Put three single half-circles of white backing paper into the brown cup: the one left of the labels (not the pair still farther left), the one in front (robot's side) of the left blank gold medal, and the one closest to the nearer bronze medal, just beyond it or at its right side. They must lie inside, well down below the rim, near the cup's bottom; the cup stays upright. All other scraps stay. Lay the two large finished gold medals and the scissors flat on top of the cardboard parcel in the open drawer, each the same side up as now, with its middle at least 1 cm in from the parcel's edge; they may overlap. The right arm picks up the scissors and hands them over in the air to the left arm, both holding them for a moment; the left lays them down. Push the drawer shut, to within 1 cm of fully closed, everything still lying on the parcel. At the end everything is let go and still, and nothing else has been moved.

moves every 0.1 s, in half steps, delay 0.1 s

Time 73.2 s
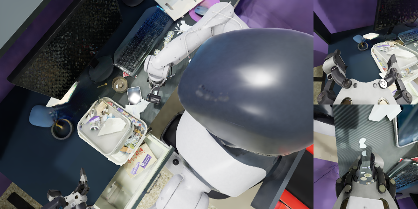C581 R498748312496599490403499526024e564671361 L413683208446526580582498557121e514705168

R509508498e501492504
Re495488504
hold
hold
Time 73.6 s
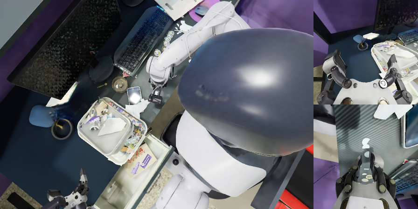C581 R499750312497600491403499526024e565671362 L413683208446526580582498557121e514705168

hold
hold
R497506500
R496514498
R499512498
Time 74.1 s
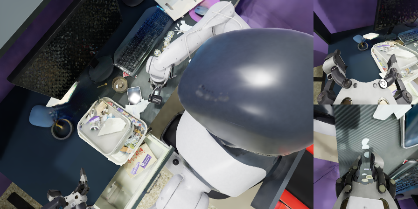C581 R499750312497599490403499526024e564671362 L413683208446526580582498557121e514705168

R503510498
R503510500e494486505
R503510500500500500484e494482505
R501506504500500500484
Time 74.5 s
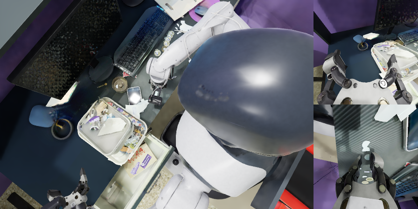C581 R499752311497599490403500526021e564671361 L413683208446526580582498557121e514705168

R500504503500500500491
R501502502
R502504503
R502504503
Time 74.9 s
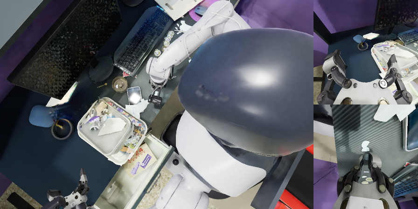C581 R499752311496599489403499526012e563669362 L413683208446526580582498557121e514705168

hold
R501502502
R501502502
R502502503
R502504503
R496486501498512501500
R490468503498522504500
R468448504494538509500
R451438504492552513500
R426448505492560516500
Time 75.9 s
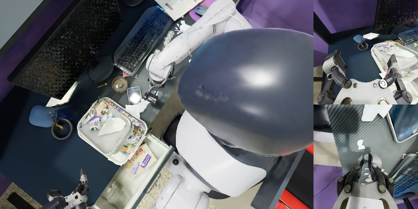C581 R495746312491599488411497546012e564668362 L413683208446526580582498557121e514705168

R409460506490560517500
R400474503489560516500e462504483
R396480501488562514500e453508478
R394480502491562514500
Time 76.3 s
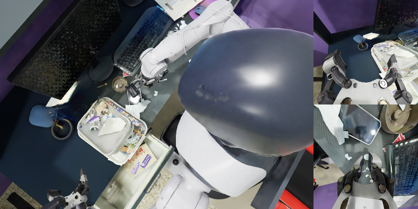C581 R475739314474596491447493584012e559669360 L413683208446526580582498557121e514705168

R393480500489562516500
R396484498489560516500
R397484500491558514500
R412484496491548512500
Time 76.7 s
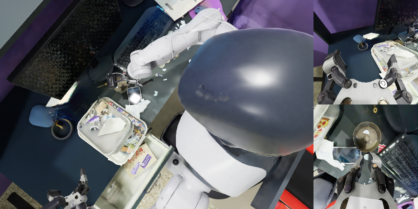C581 R457737316463593499484495599012e550672354 L413683208446526580582498557121e514705168

R426486495491542512500
R449490496493530508500
R465494494496518505500
R480494497498508504500
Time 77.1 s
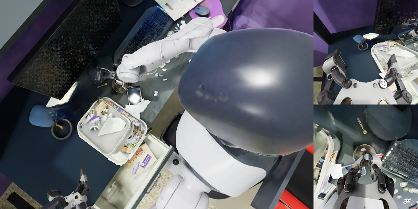C581 R445735316458590506511499599012e542674347 L413683208446526580582498557121e514705168

R492496496
R497496500
hold
hold
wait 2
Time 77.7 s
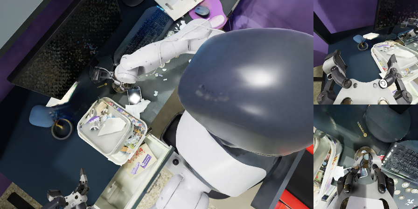C581 R443734316457590506513499599012e541675345 L413683208446526580582498557121e514705168

hold
R499520498
R499542498
R502550499
R503544498
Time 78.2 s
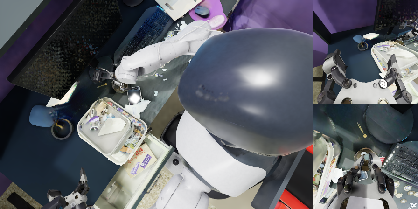C581 R442740316456590506514500599012e542677344 L413683208446526580582498557121e514705168

R502530499
R503522498
R502512499502500499509
R502506499502500499509
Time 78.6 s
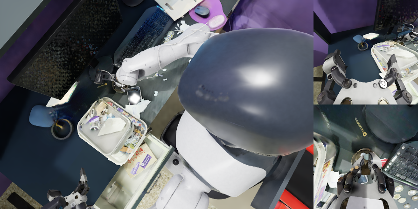C581 R442744316456590506514500599013e542679343 L413683208446526580582498557121e514705168

R502502499500500500507
hold
hold
hold
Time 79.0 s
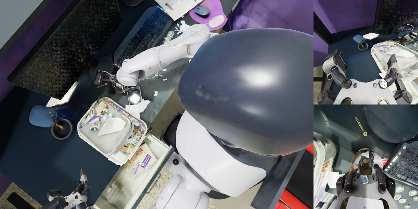C581 R443744315456590506514500599020e542678343 L413683208446526580582498557121e514705168

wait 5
R501476502
R503450500
R518442507500496497500
R534448515501494494500
R570476530500492487500
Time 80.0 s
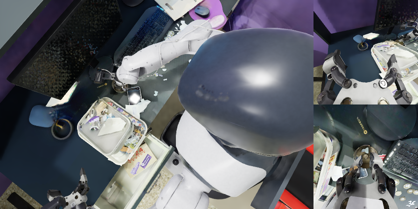C581 R447735316459591505511499599020e545675348 L413683208446526580582498557121e514705168

R599498538501490484500
R622516546500488480500
R633522548499486478500
R637524550500486477500
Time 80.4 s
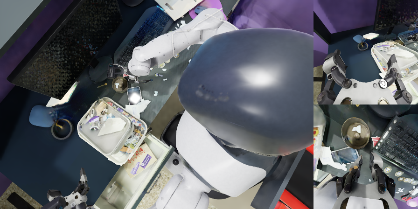C581 R466736322469595502504499600020e555672356 L413683208446526580582498557121e514705168

R638526551500486477500
R636526548500486480500
R636526548500486480500
R614536539500490483500
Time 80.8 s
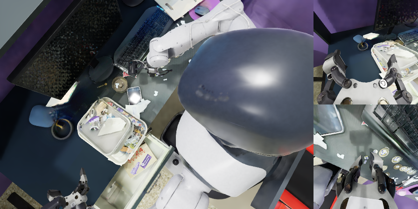C581 R496742332485599499490499600020e575669365 L413683208446526580582498557121e514705168

R590544533500496487500
R560540520501498494500e540488507
R538532514e526488505
R518514507
